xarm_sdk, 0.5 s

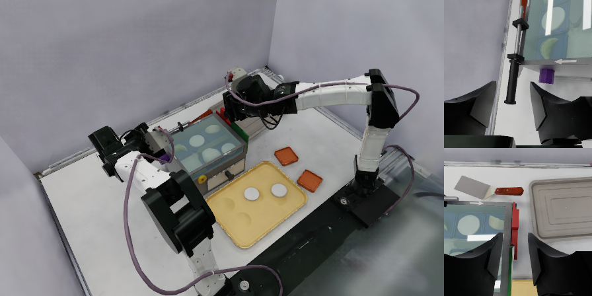R 425 -65 224, 88 0 -47, 0 -100 1, 40. L 476 224 212, 43 -83 -36, -76 -12 -64, 56. Camera -154 415 903, 52 -39 -76, -61 -80 0
right.set_servo_cartesian([425.4, -64.9, 223.8, 178.6, -62.1, 1.3])
right.set_gripper_position(384)
left.set_servo_cartesian([475.9, 223.5, 212.2, -119.2, -42.7, -131.8])
left.set_gripper_position(534)

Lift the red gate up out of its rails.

right.set_servo_cartesian([429.5, -65.5, 235.1, 179.7, -63.7, -1.3])
right.set_gripper_position(379)
left.set_servo_cartesian([478.2, 201.1, 210.0, -122.6, -40.6, -138.0])
left.set_gripper_position(525)
